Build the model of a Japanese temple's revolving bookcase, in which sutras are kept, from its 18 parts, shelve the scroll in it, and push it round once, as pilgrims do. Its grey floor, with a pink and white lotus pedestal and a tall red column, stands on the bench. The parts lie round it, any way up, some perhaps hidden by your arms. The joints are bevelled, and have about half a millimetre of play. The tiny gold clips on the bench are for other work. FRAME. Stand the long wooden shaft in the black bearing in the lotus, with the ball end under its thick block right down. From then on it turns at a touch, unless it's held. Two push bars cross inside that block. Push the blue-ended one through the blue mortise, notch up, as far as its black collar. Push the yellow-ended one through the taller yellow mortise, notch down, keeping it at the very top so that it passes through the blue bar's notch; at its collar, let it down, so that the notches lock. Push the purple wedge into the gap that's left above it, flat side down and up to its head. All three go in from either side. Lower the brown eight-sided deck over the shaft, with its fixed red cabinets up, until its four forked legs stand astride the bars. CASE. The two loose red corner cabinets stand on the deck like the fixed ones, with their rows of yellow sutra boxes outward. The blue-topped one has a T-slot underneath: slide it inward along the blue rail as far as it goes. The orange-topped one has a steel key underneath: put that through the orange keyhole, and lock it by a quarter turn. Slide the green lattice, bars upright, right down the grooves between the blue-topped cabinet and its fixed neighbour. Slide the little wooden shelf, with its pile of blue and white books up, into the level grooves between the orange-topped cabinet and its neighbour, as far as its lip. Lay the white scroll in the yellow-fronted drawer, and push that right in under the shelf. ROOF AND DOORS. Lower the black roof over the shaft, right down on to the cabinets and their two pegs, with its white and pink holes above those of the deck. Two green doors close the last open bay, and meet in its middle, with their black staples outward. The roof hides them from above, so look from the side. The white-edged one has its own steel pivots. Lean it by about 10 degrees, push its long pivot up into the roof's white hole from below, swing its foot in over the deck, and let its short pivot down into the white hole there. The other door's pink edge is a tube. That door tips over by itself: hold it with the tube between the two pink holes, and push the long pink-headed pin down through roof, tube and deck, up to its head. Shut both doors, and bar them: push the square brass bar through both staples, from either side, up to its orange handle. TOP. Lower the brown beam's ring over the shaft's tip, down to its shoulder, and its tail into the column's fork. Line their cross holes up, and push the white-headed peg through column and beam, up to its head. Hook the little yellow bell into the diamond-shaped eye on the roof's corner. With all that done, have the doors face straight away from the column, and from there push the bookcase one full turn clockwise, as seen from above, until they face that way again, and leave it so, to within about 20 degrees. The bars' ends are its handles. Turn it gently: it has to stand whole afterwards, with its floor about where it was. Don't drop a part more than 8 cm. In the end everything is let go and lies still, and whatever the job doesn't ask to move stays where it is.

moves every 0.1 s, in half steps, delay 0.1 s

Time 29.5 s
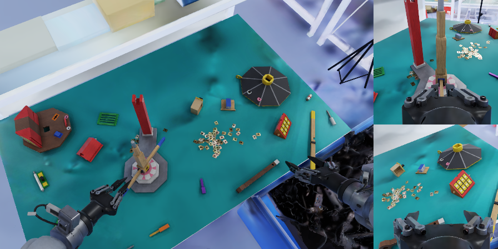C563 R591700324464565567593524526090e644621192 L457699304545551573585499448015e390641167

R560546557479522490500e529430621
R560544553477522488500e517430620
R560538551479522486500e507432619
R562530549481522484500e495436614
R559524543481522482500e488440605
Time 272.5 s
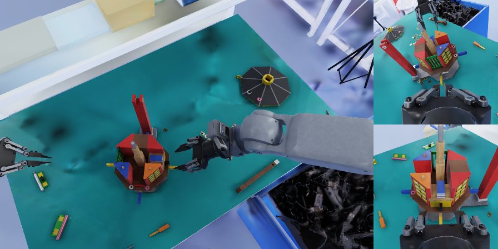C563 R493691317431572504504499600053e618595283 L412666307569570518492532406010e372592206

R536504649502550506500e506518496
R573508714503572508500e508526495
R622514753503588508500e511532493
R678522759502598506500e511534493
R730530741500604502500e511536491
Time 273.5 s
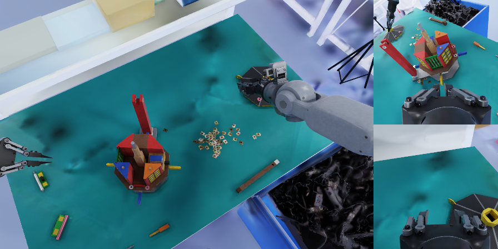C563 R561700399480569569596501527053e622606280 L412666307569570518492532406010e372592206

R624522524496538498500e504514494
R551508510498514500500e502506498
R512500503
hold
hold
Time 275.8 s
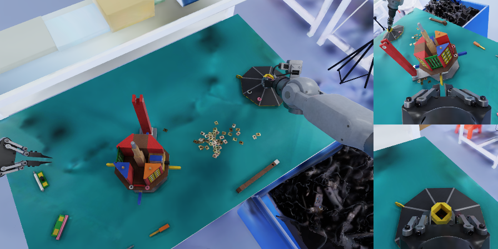C563 R583713411498571571600500503040e615614285 L412666307569570518492532406010e372592206

R498448500
R502418504
R499434508
R496470506
R498496500
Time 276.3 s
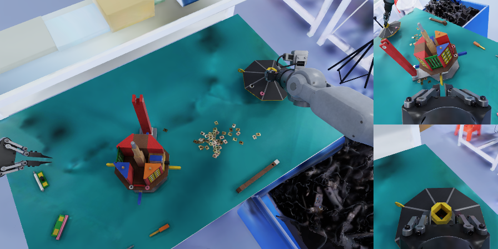C563 R583703411498571570600500503040e618609283 L412666307569570518492532406010e372592206

hold
R502498502
R502498502
hold
R476484498500498502490e500494500
R413448485501494510490e504480498
R334402463502488520490e506464496
R282368437502482526490e508454497
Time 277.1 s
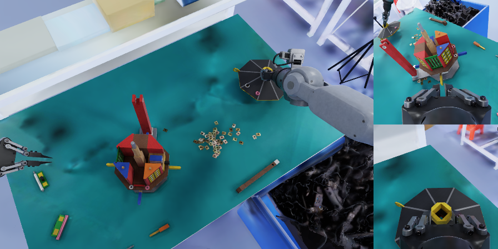C563 R573697408494571570600504504040e618607283 L412666307569570518492532406010e372592206

R280358410502478524490e508454495
R321376404501478516490e509460493
R385418427501484510490e506474494
R451464466500492504490e502488498
R493492491
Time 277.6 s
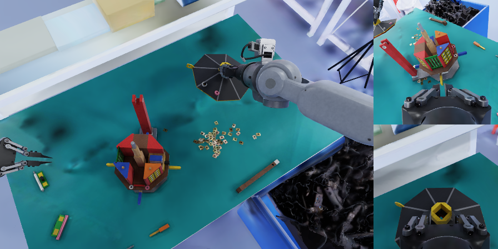C563 R533671390474569568597519518040e620598282 L412666307569570518492532406010e372592206

hold
R500496502
R500496502
R500496502
R500496502
hold
R451474484502494500490e487490509
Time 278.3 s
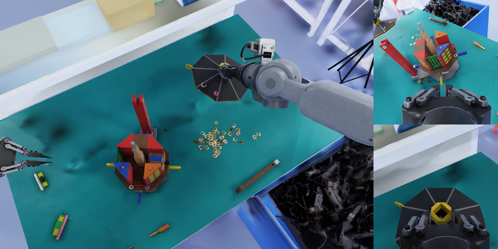C563 R532671390474569567596519518040e619597282 L412666307569570518492532406010e372592206

R331414426504476502490e457460531
R203350330508450503490e418422552
R282388362508458501490e439440535
R306406310509454491490e428424526
R324426245508450477490e404400524
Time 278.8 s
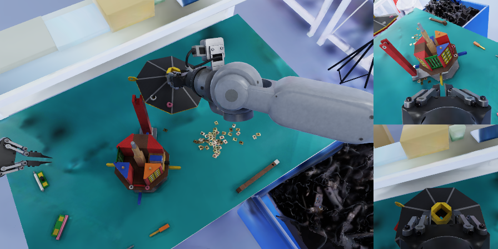C563 R491649365458567562589517541040e607586289 L412666307569570518492532406010e372592206

R346436287507452485490e422422518
R429476334510466481490e442438503
R470496375508478481490e454448498
R466496403505480490490e466466499
R497500482
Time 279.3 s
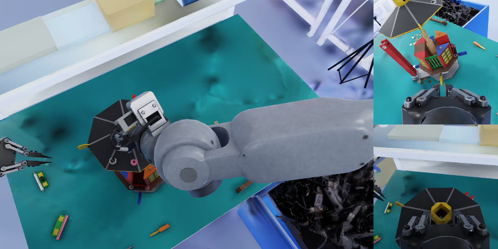C563 R465639320451571551574502568040e591569292 L412666307569570518492532406010e372592206

hold
R502504500
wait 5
R500520498
R500538498
R500546494
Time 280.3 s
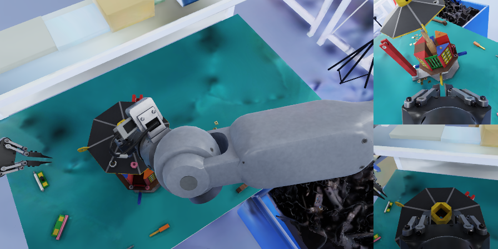C563 R465641320451570552574501568040e590569292 L412666307569570518492532406010e372592206

R498540494
R498524496
R498520496
R496518498
R498522496
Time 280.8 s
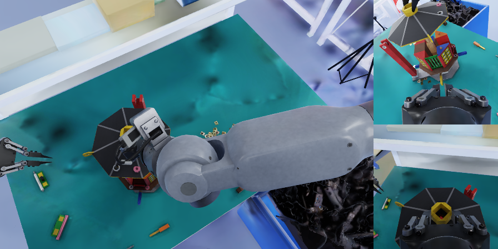C563 R466648319451570552574501568040e590573294 L412666307569570518492532406010e372592206

R498514496
R498512496
R498510498
R498514498
R498514498
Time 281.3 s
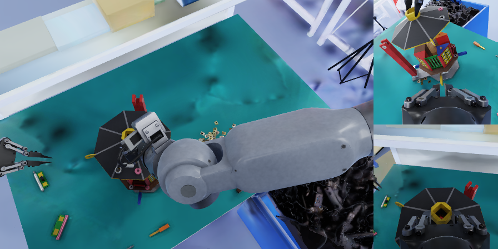C563 R466651319452570552574501568040e589574294 L412666307569570518492532406010e372592206

R496514496
R498510496
R498504496
hold
hold
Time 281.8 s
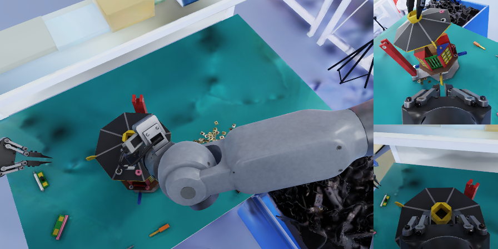C563 R466653319452571552573501568040e588575295 L412666307569570518492532406010e372592206

hold
R498508498500498498490
R498516498
R498520500
R498520500
R498524502
R500532500
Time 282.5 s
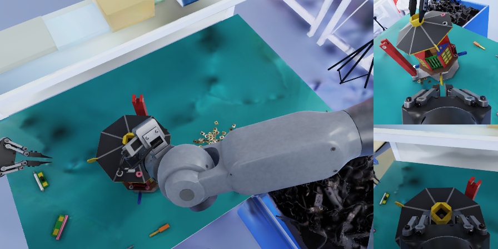C563 R465657319451571551573500569040e587577296 L412666307569570518492532406010e372592206

R502534500
R500530500
R498524500
R498514502
R500512502
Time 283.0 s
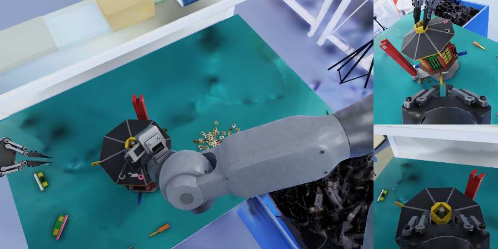C563 R465664319452571551573500569040e586580297 L412666307569570518492532406010e372592206

R500512502
R500514500
R498514500
R498512502
R500514500
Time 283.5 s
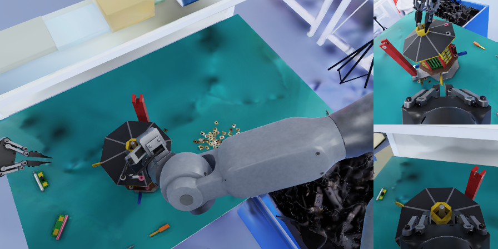C563 R465666319452571551573500569040e586582298 L412666307569570518492532406010e372592206

R500508502
hold
hold
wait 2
R500504500
R502510500
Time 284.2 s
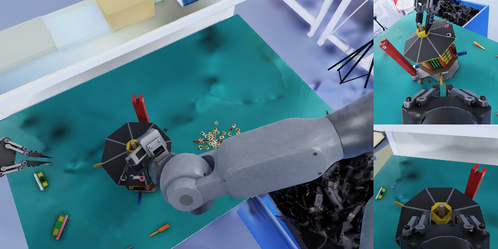C563 R465668319452571551573500568040e585583298 L412666307569570518492532406010e372592206

R500512500
R500512500
R500508500
R500510500
R500510500
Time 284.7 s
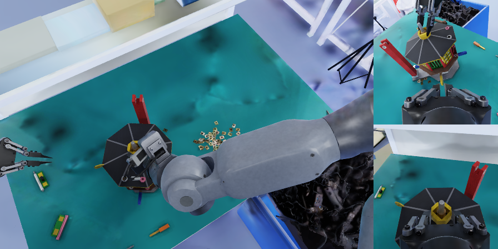C563 R466670319452571551573500569040e585584298 L412666307569570518492532406010e372592206

R500508500
hold
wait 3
R500502500500500500514
R500502500500500500507
R500502498500500500506
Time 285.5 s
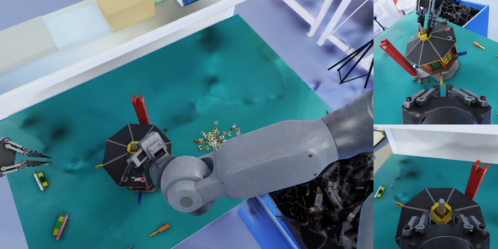C563 R465671319452571551573500568043e585584299 L412666307569570518492532406010e372592206

R500500498
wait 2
R507492493
R513484487
R526462476
R535444465
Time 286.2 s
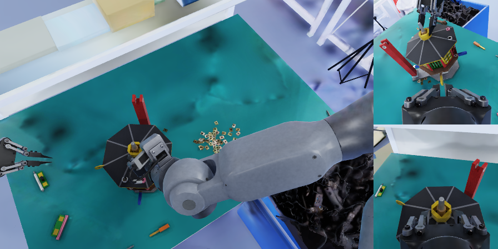C563 R467670317452571551573500568047e586583298 L412666307569570518492532406010e372592206

R522458474
R505482490
R502498500
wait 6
R507496487503488492500
R516494471507474483500
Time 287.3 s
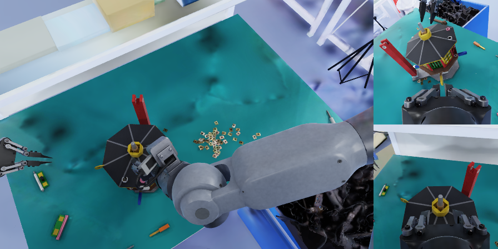C563 R471664313452571551572499570047e591579295 L412666307569570518492532406010e372592206

R540496473506472478500 L486518501494490506517
R562504477500476478500 L470538502489480511517
R553504488499486484500 L474532500491484509513
R553506492495494490500 L480526500491486509500
R563510493489498491500 L478528504491484511500
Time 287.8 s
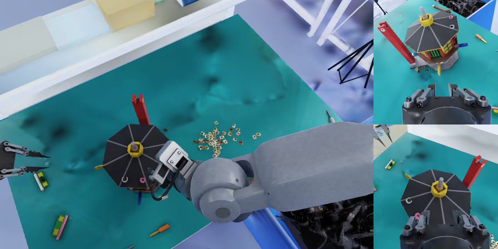C563 R482664307455578542556488582047e600573289 L407672307563575520500526403026e372593204

R574510498487500491500 L476534500489484511500
R548508498493500493500e531474468 L484522499494488506500
R548506496488506499500e533474463 L480524500493488507500
R563508491480510500500 L472534502489484511500
R569508493480512502500 L474536502489482511500
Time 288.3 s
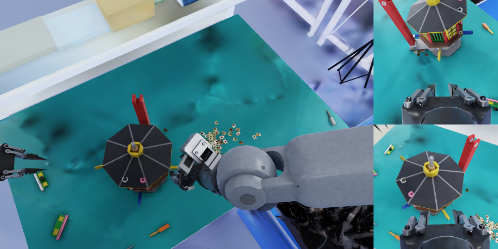C563 R497666305459585533557495582047e612570280 L401679308553582522511519402026e372593204

R557506490477516508500 L468544501487480513500
R555504486471518514500e563506437 L462552499485476517500
R547500488470520520500e560506433 L456556499482474519500
R541496493474522520500 L460556499483474517500
R529494490476522522500 L458556499483474517500
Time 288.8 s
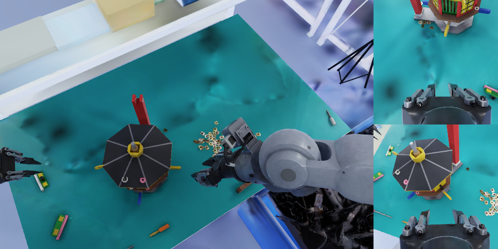C563 R510667301453586519567520572047e628573265 L392691308537591521530509405026e372592207

R521492492476520524500 L456556499482472519500
R512496497485512515500 L474534498489484511500
R510498501489510513500e514500473 L480530498489488509500
R506494496487510517500e515500469 L472534500489484509500
R510494501487512517500 L472534500489484511500e504502528
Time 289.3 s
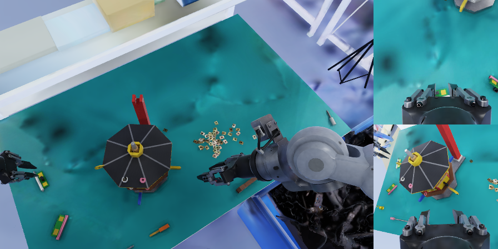C563 R514665299441580512569542558047e637580255 L384701308523596515547503412026e373589215

R506498502493508509500 L482522497493490507500
R504498500493506507500 L488516503496492506500
R502498500493506509500 L486516503496492506500
R504498500493508507500e505496488 L488516501496492506500
R504500502494506506500e501488492 L490514501496492504500
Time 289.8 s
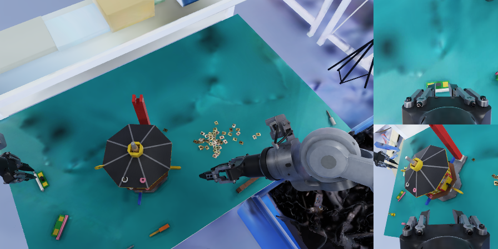C563 R515663299434574511568553550047e641583249 L379706308515598511555501416026e374589220

R502498500496504506500 L492512501496494504500
R502500502498504506500 L490510501498496504500
R502498502498504506500 L492510501498496504500
R502498500496502504500e498490496 L492510499496494504500
R502500500496502504500e496484498 L494510502498496504500
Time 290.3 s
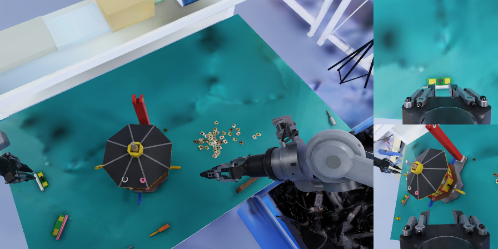C563 R515662299431571511567558546047e642583247 L377709308512599509559500419026e374589223

R502500504 L494506502
hold
hold
hold
L502524502
L504548502
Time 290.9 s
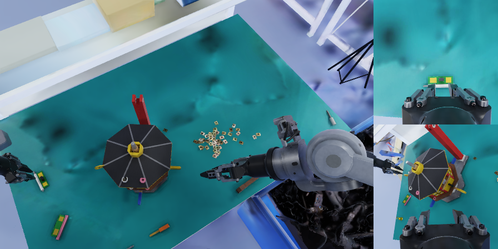C563 R515662299430571510567560544047e641581247 L376710308510599509560501420026e375590224

L504558498498500498500
L504552500
L500538502
L502528502
L502514502
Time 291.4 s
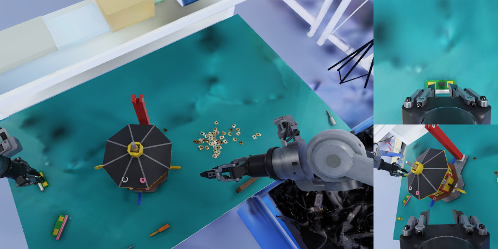C563 R515662299430571510567560544047e641581247 L377722309511599508560500420026e376593230

L502508502
L502502502502500500474
L502500502500500500474
L502500500500500500483
L500498500500500500488
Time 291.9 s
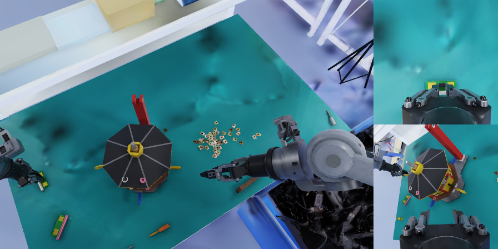C563 R515662299430571510567560544047e641581247 L377723309511599508560500420013e376593231

L500498500500500500488
L500500500500500500488
L500488500
L500478500
L500448502
L500426500
L502446506
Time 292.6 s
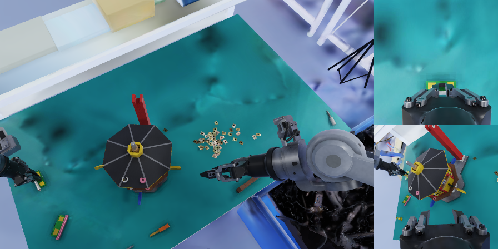C563 R515662299430571510567560544047e641581247 L377717308511599507560500420013e376592228

L504482504
L500500496
L500500496
hold
hold
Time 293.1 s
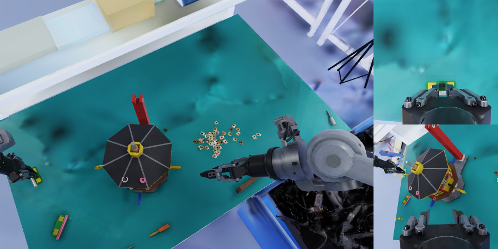C563 R515662299430571510567560544047e641581247 L377712309511599508560500420013e375590224

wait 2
L521498488508514495490
L546496476519526491490
L557492468523530492490
L562486473525530494490
L562482481529530494490
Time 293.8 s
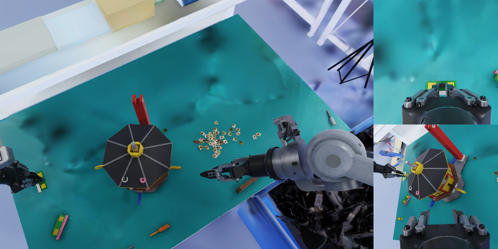C563 R515662299430571510567560544047e641581247 L384711304517597518545508411013e373593212

L562480481528528496490
L558478483528526498490
L557474485532526499490
L555470486534524501490
L555470488534520503490
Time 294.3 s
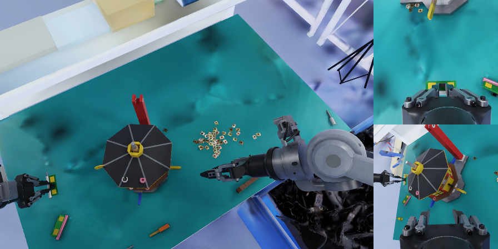C563 R515662299430571510567560544047e641581247 L397706299524590537523532408013e373604187

L553466490534520503490
L551468488534518505490
L549468486536514507490
L553468484536514507490e540518421
L553470484536512507490e542510427
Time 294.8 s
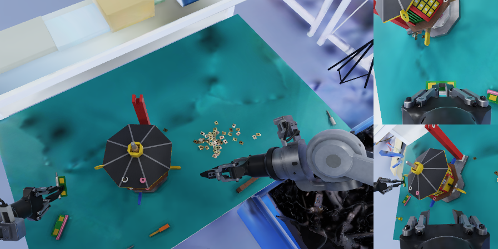C563 R515662299430571510567560544047e641581247 L408699296526576559506560420013e382616165

L552474482537510509490
L556478478538506507490
L560482477536504507490
L570488475536502505490
L576496474536502503490
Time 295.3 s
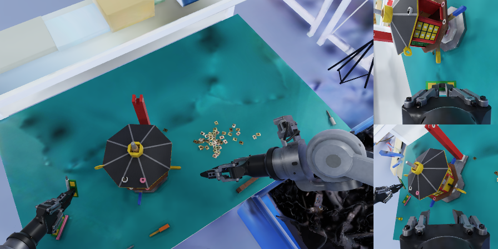C563 R515662299430571510567560544047e641581247 L420692293524554580494583445013e394620148

L554504480520500500490e524506476
L552508482514500497490e515508487
L563506485520500498490
L576514478520498496490
L547510488512500497490
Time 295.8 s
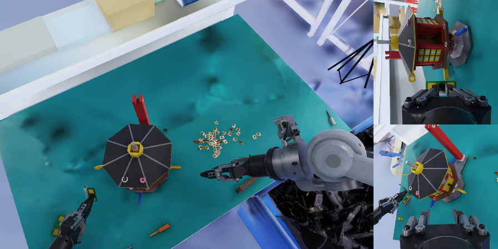C563 R515662299430571510567560544047e641581247 L436692288524536590493593464013e402624141

L547510488508500495490
L559508489512500497490
L576512484515500493490
L549508490510502495490
L549510490506502494490
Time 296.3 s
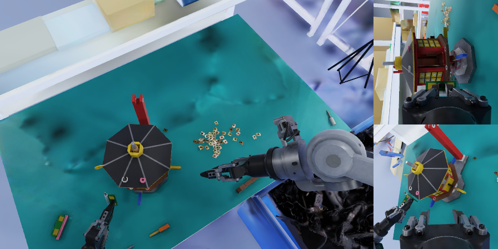C563 R515662299430571510567560544047e641581247 L450694285525525594496597475013e408632139

L561506491510502495490
L569506487511502493490e562544481
L547508490506502494490e562534477
L519502514
L503498532
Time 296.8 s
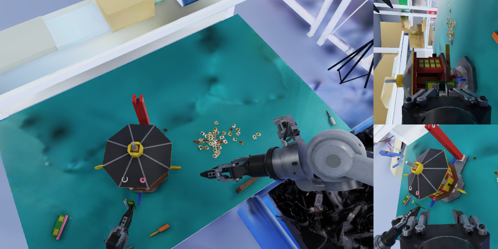C563 R515662299430571510567560544047e641581247 L463696283527518594499598481013e418640136

L501496536e532540507
L500498520e543528495
L495498518
L497500518
L499498518e528522502
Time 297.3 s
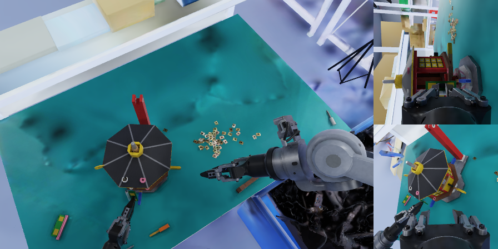C563 R515662299430571510567560544047e641581247 L463696289527518595499598482013e424647137

L499500514e536522499
L495498514
L497500514
L499500514
L501500512e530518500
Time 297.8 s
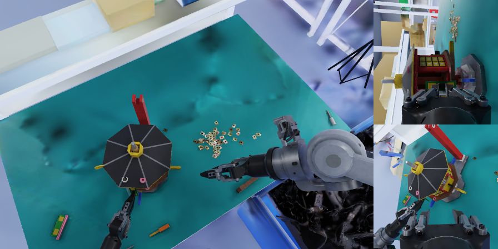C563 R515662299430571510567560544047e641581247 L463696293527517595499598482013e429651138

L502500506e530512496
L496500502
L496500500
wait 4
L500496502
L502494502
L502490502
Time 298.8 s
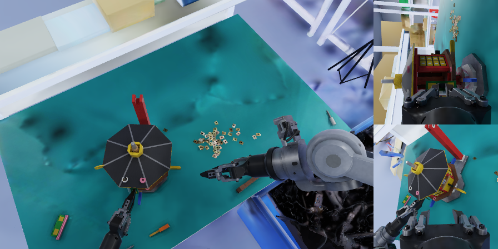C563 R515662299430571510567560544047e641581247 L463695294527517595500598482013e432653138

L502490502e522506496
L500488504e527506494
L498488504502500500490
L500486504504500500490
L500488504506500500490
